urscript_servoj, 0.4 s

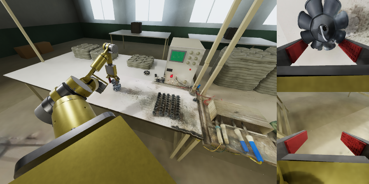R joints -94 98 -92 65 -31 -13 -154, 575 -430 -282, 76 -1 -65, -2 -100 0, 83. L joints -119 -37 80 -79 -44 119 -10, 357 813 96, 0 0 -100, 45 -89 0, 76. Torso joints 278. Base. Head 50 40. Camera 37 45 651, 49 58 -64, 77 -64 1
servoj([-1.6342, 1.7129, -1.5987, 1.1328, -0.5417, -0.2334, -2.6932]) # right
rq_move(0) # right
servoj([-2.0809, -0.6533, 1.4018, -1.3832, -0.7608, 2.0793, -0.1803]) # left
rq_move(22) # left
set_torso([0.278])
set_base([0.000, 0.000, 0.0000])
set_head([0.8705, 0.6989])

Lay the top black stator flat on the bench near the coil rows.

servoj([-2.0943, -0.6491, 1.4098, -1.3799, -0.7629, 2.0833, -0.1817]) # left
rq_move(149) # left
set_base([0.000, 0.000, -0.0006])
set_head([0.8694, 0.6992])
